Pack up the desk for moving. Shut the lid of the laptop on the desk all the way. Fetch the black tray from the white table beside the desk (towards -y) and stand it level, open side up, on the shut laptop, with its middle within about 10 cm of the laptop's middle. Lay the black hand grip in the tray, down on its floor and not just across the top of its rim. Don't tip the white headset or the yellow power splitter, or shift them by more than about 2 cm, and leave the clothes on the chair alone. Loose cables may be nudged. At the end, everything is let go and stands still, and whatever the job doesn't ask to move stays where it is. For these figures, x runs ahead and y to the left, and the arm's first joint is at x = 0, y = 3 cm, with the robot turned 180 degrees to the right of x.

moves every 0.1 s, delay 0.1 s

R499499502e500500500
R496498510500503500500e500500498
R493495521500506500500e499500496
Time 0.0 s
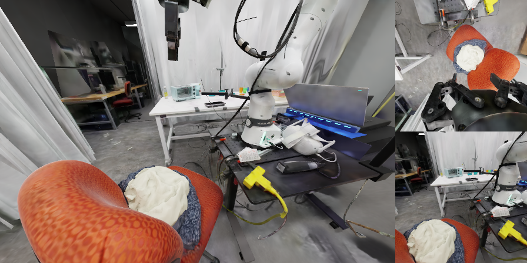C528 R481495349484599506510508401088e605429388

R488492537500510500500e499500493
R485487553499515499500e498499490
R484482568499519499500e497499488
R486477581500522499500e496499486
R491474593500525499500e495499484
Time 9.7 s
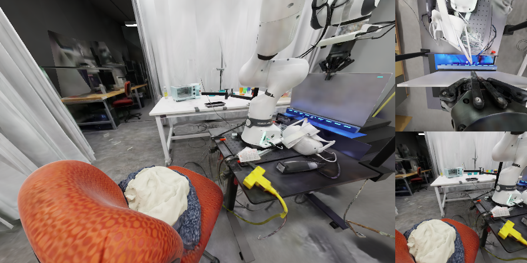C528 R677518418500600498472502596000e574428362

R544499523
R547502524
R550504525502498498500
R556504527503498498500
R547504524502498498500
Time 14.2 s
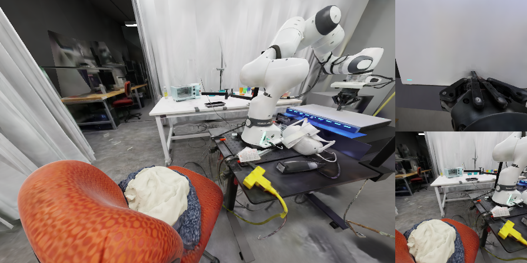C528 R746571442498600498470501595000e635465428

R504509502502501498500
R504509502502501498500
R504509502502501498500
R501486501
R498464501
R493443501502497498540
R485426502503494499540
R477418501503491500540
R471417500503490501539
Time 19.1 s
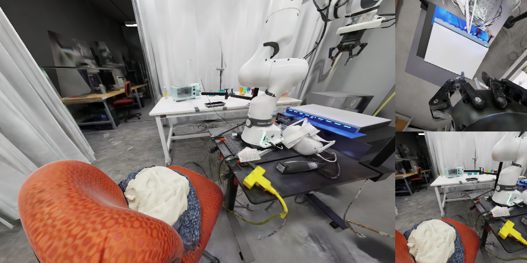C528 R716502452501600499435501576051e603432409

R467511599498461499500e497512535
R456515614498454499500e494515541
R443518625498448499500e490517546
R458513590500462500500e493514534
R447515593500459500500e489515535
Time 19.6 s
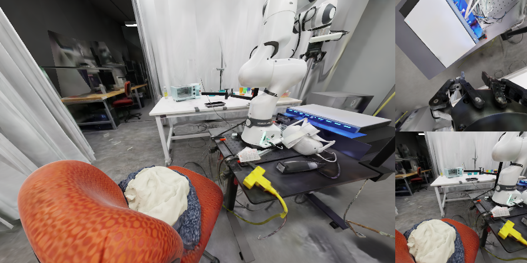C528 R700507490504600496406505534051e600435421

R432518600500452501500e485517537
R405522618500442502500e478521542
R424517590500456501500e482517533
R411522591500454501500e477520535
R396525590500448502500e473523535
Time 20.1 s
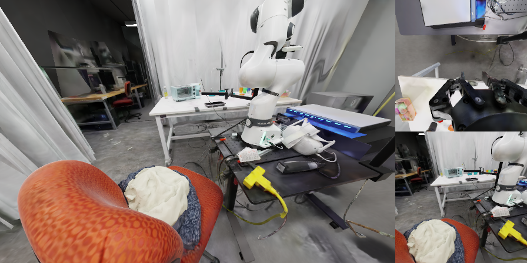C528 R670514527507600497403506476051e593441434

R420518567500459503500e480517526
R400522571500455503500e474521528
R383526570500449503500e468524528
R409519553501460503500e476518521
R392523552500457503500e470521521
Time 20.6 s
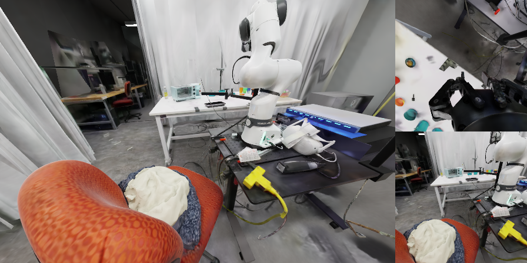C528 R632524554507600498433503426051e582448444

R380526547500453504500e467523520
R363530544500448505500e461526520
R398522531500462504500e471520515
R400522524500464504500e470521513
R404521518500464505500e473520511
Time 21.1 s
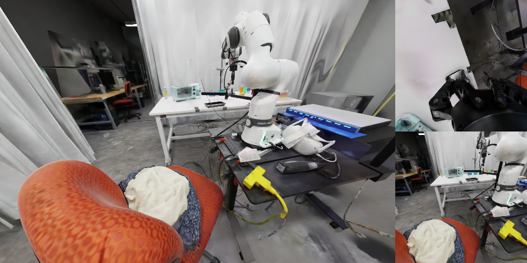C528 R586534568506600499482500402051e568455450

R400521514500463506500e473520509
R404519510500466505500e473518507
R421516506501472505500e477516505
R447509505501481504500e485511503
R472503504501489504500e494506503
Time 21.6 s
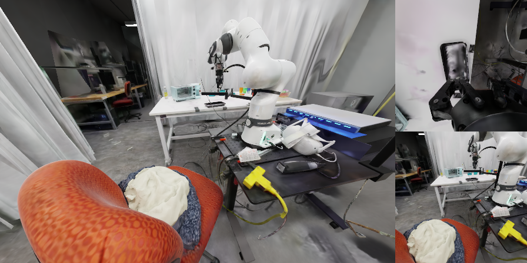C528 R553543571504600499522498402051e558461452

R489498505501494504500
R495496505501496505500
R496496504501497505500
R494497503500498505500
R493497503500498505500
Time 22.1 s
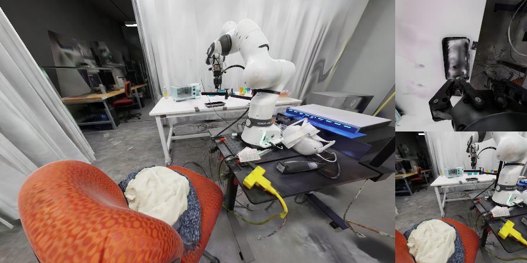C528 R549544571504600499528498404051e556463453

R494498502500498504500
R496499501
R497500500
hold
hold
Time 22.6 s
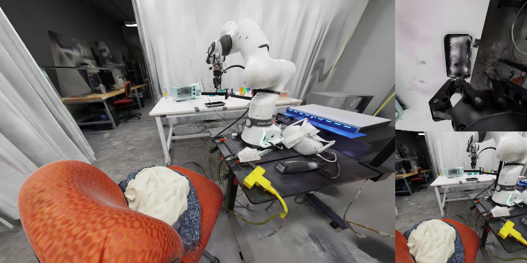C528 R548543572500600500530500404051e557463453

hold
R501500498
R501499498
R501499498
R501499498
hold
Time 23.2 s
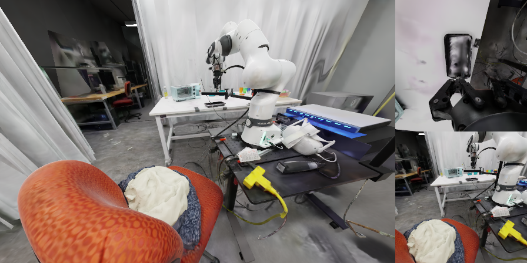C528 R548543572500600500530500405051e557463453

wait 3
R502514497
R504529495
R506537494
R506546495
R505549495
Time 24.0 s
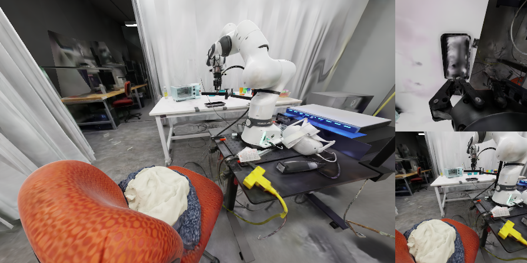C528 R549549571500600498530498404051e557464454

R503544495
R502545495
R502545496
R501542496503499500500
R501544497503499500500
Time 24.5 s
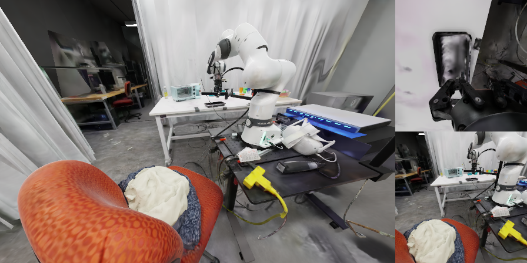C528 R551566569500600497529497404051e556467455

R500544498
R500541499
R500530500
R500525501
R500521502
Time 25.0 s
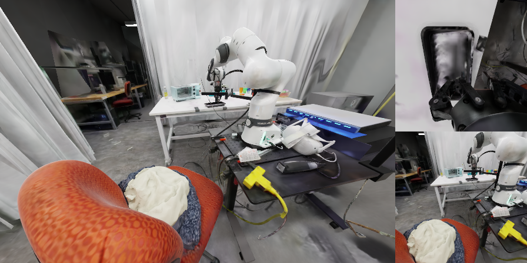C528 R551581568500600497530497405051e555472458

R499519502
R499518502
R499517502
R499515502
R500513503
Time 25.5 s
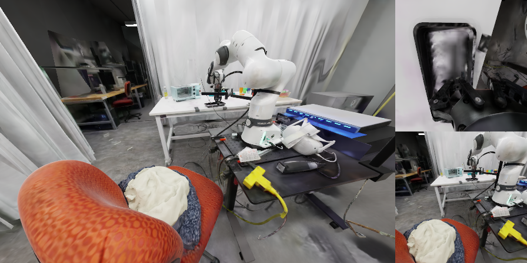C528 R551586568500600497530497405051e554475459

R500512503
R500512503
R499510503
R499508503
R499505504
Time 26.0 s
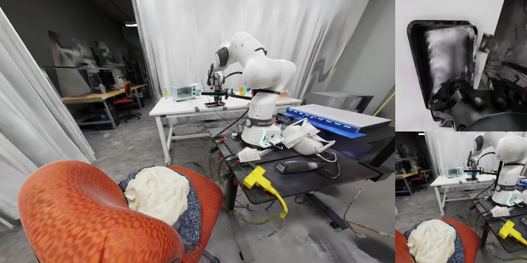C528 R551590568500600497530497405051e554477459

R499503504
R499502504
R499502502
R500502500
R500502498
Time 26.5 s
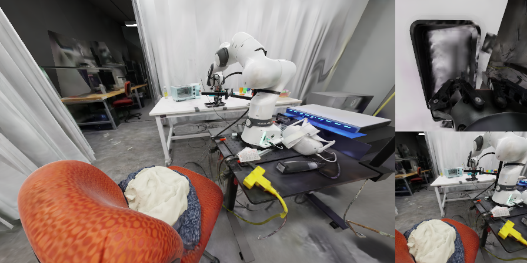C528 R551591569500600500530500405051e554477460

R500501498
R500500498
R500499498
R500498499
R500498499
R499498499
R499498499
R499498499
R500498499
R500498499
R499498499
R500498499
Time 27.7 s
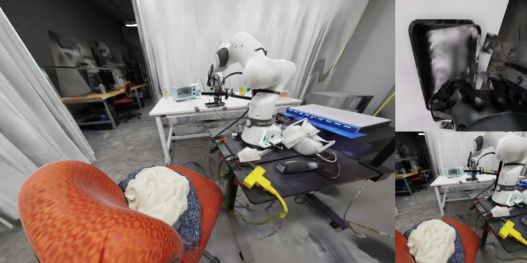C528 R551592569500600500530500405051e554477460

hold
R500500498
R500500498
hold
hold
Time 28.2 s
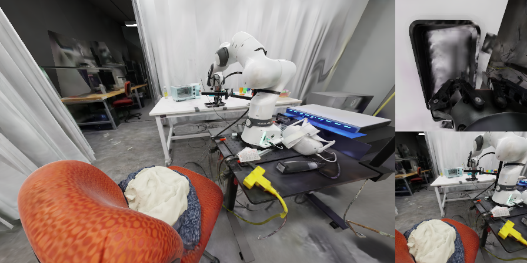C528 R551591569500600500530500405051e554477459

hold
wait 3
R500500500500500500460
R500500500500500500460
R500500500500500500460
R500500500500500500462
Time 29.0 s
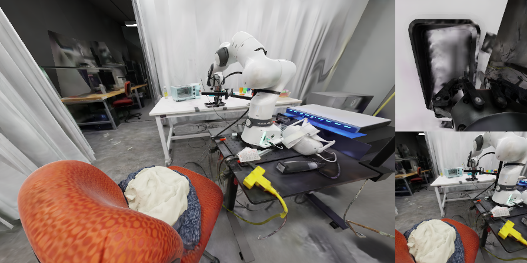C528 R551591569500600500530500405033e554477459

R500500500500500500471
R500500500500500500481
R501501499500500500484
R501503499499500500485
R501504499499500500485
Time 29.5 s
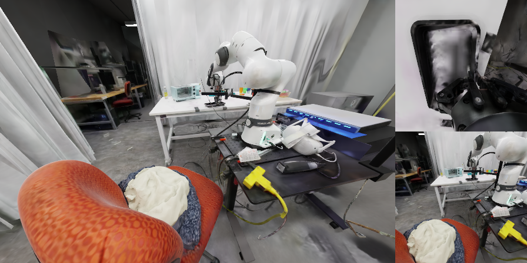C528 R551590569500600500530500405015e554476459

R501504499
R501504499
R501504499
R501504499
R501479499501500500490
R500455499503500501490
R502431498506501501490
R503413496509503502486
R503430493507503501489
R505429488508503502491
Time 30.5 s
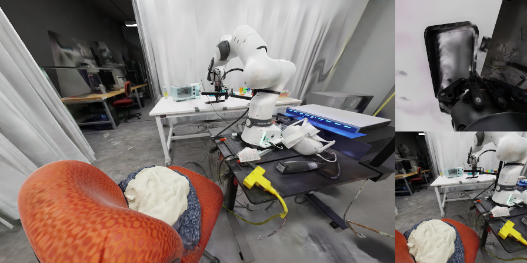C528 R551576570498600505529506405009e555468455

R508427487509504502491
R511419488511505501491
R513410487513505502491
R509429489511504501491
R509429488511504501491
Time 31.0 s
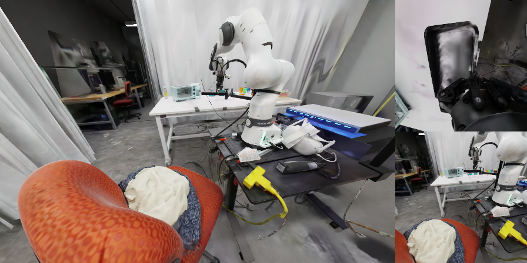C528 R554552567495599514525515404009e557452444

R510427488511505500491
R511418490511507499491
R510410490510508500491
R507429493508507500491
R507429491507507500491
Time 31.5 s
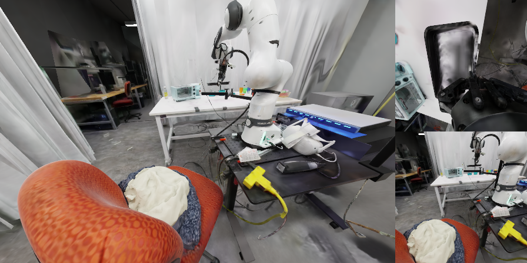C528 R557528564494597524521525405009e562439431

R509427491506508499491
R509418491506509499491
R509409491506510499491
R508428494505508499491
R509426496505508499491
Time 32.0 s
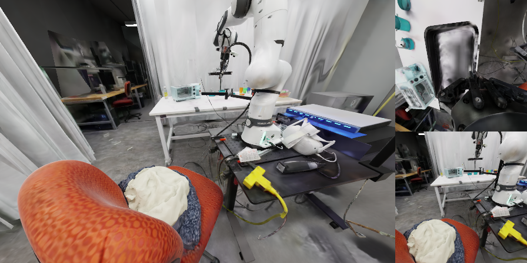C528 R558504561494595530514530406009e567433422

R510423497506509499491
R509438501505508498491
R507454502504506498491
R506471503503505498491
R505482504502504497491
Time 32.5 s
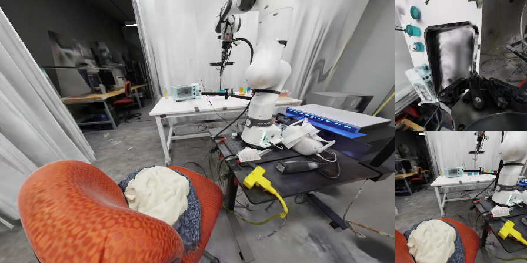C528 R560487558494594533508534406009e570430416

R505484505502504497491
R505484505502504497491
R504485505502503497491
R503488504502502498491
R502494503
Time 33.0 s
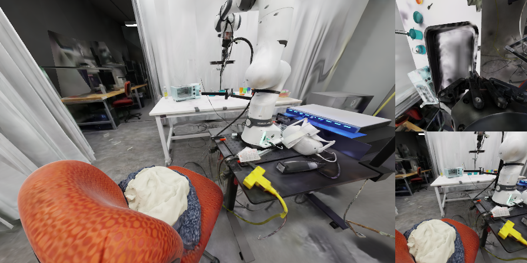C528 R561483559497594535506535406009e570430416

R501498502
hold
R500502501
R500502501
hold
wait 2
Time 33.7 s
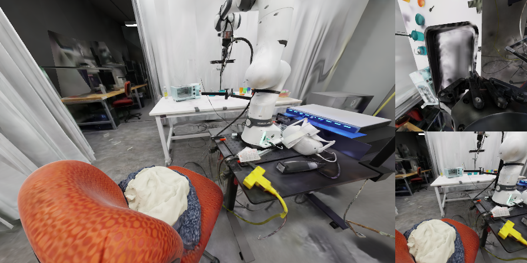C528 R561482559498594535506535407009e570430416

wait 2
R503500501500501500491e500500501
R512504501499505501491e501501502
R526509502498511501491e503501504
R543515502497517502491e505502506
R561521500496523502491e507502507
R575527497496529503491e509503509
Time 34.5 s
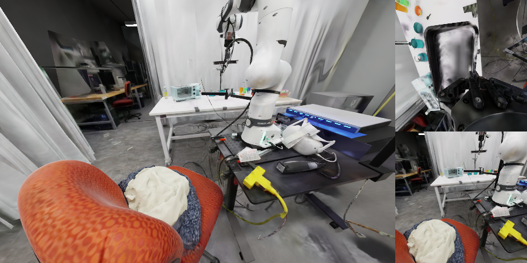C528 R567484560501594534497534406009e570430417

R587532492495535503491e511503509
R598537486495540504491e514503510
R607541478495544504491e516504510
R614544469495548504491e518504510
R618545460496551504491e521504509
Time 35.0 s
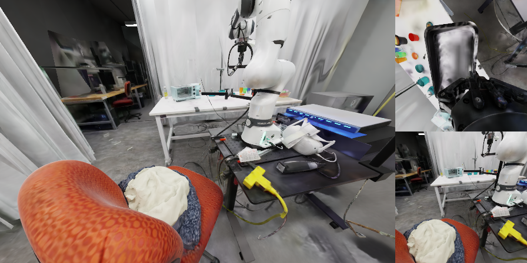C528 R606496557513596525449528418009e575432422

R620546451496554503491e523505509
R620547441497556502491e525505508
R618547431497558502491e526506507
R614547422498558501491e528506506
R608547414498558500491e529506504
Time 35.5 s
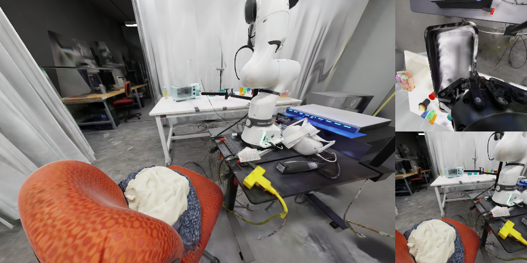C528 R655512537523597506407523472009e584435426

R601546408498558499491e530506502
R592544403498557498491e530506501
R582542400498555497491e530506499
R571540399498552496491e528506497
R561537401498549496491e527505495
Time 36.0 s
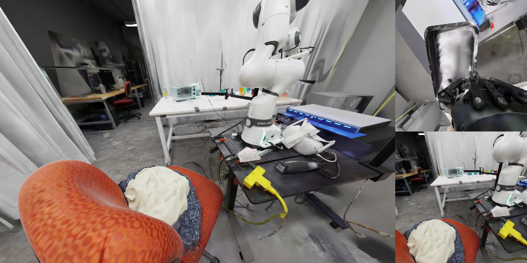C528 R695527500522596485413527542009e595438428

R550535404498546496491e525505494
R541532410498542496491e524504493
R532528418498537496491e521504492
R523525428498532496491e518503492
R516521440498527496491e514502493
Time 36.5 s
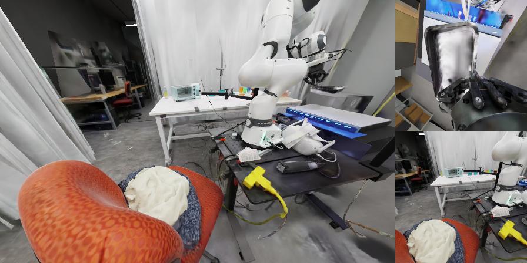C528 R716538465515594471452533581009e605440427

R509517454498520497491e510501493
R503514469499513498491e506500495
R498510483500507499491e503499496
R496508492500503500491
R495507496
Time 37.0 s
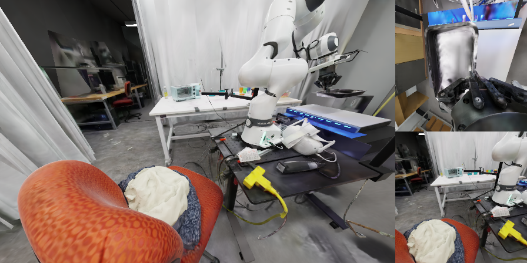C528 R721542451512593466472536589009e609442426

R495506496
R495506496
R495506496
R495506496
R496504498
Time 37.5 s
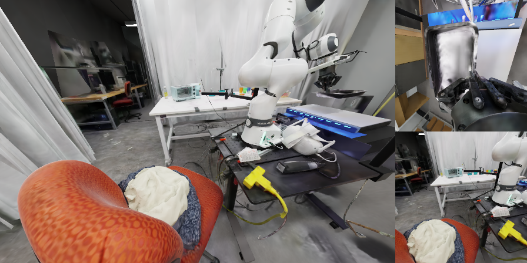C528 R721542450511593465473537589009e609442426

R497502499
R498500501
R498498501
R498498501
R499497500
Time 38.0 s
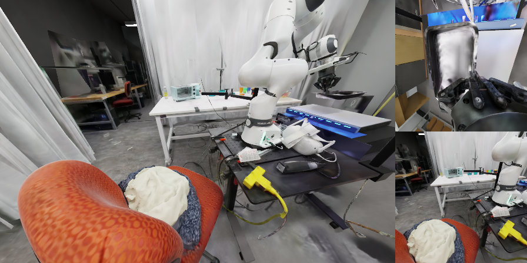C528 R720544450511593465472537589009e609442426

R499498500
hold
hold
hold
hold
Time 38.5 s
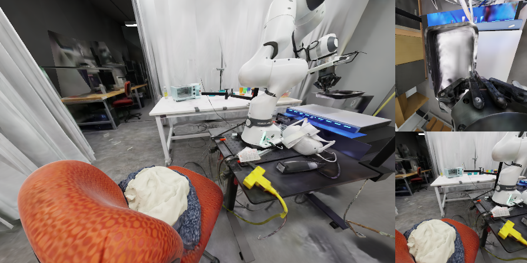C528 R720543450511593466472536589009e609441425

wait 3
R501515500
R501530500
R501534499
R502542499
R503543500
R504541502
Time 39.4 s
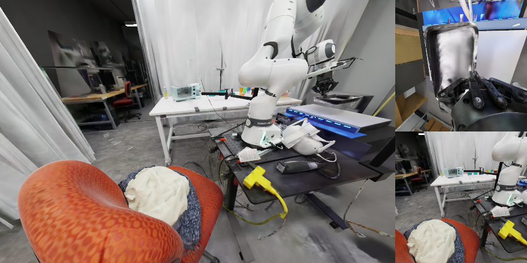C528 R719550449512593466472536589009e610442426

R504531502
R504526503
R504523503
R503521503
R503520503
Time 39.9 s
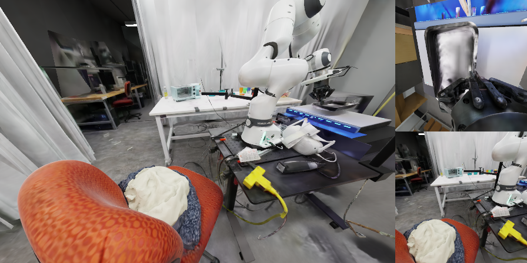C528 R719562449512593465471537588009e612446430

R503519502
R503518502
R503517502
R503516502
R503516502
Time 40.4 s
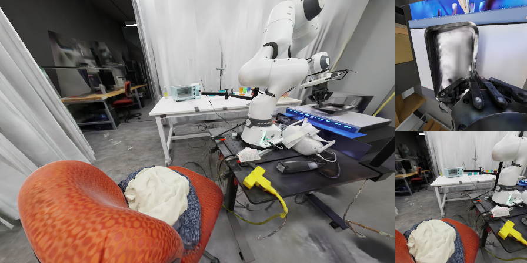C528 R719566449512593465471537588009e613448431

R503513502
R503510502
R503508502
R503507502
R503505502
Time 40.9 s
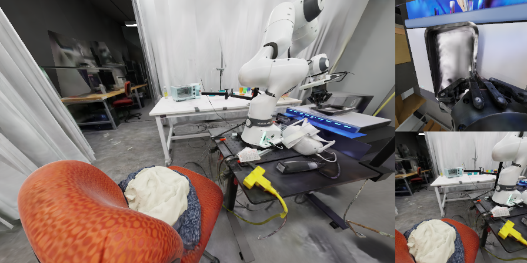C528 R719569449512593466472536589009e614449432

R504503501
R504503501
R503503500
R502503500
R501503499
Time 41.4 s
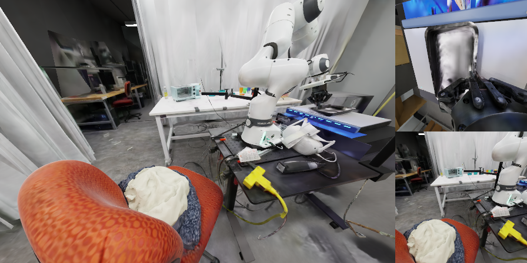C528 R720569450512594467473535590009e614449433

R500503499
R499503499
R498503499
R498502499499500501514
R498500498500500501513
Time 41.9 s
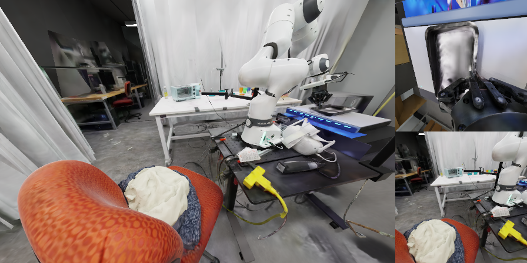C528 R720569450512593466473536589009e615450433

R498498499500500501517
R498493501500500500508
R496485504500500500507
R495477508
R493462511500501500534
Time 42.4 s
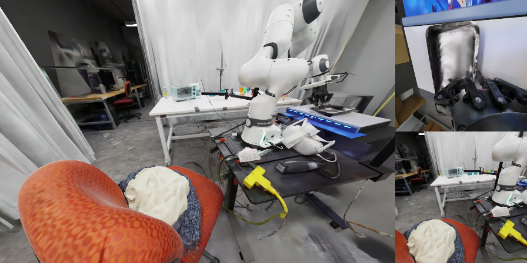C528 R720570450512593466472536589026e615450434

R491449511500501501529
R490434508500501501540
R490424504500501501539
R490438499500501501530
R490456495500501501521
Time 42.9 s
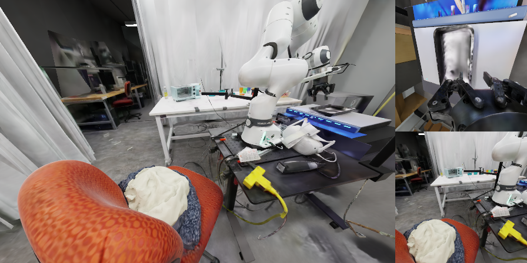C528 R721555455512593466472536589063e612447432

R490474492499501501511
R491485490
R492488491
R492488491
R493488494
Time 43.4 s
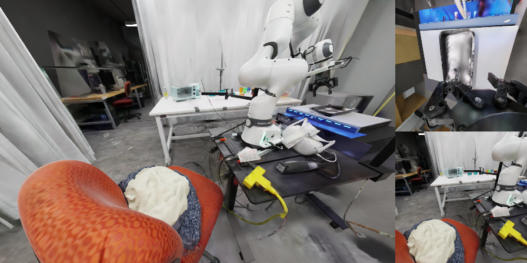C528 R720549455511594467473535590079e610445430

R493490496
R494493498
R495498499
R496501500
R498503501
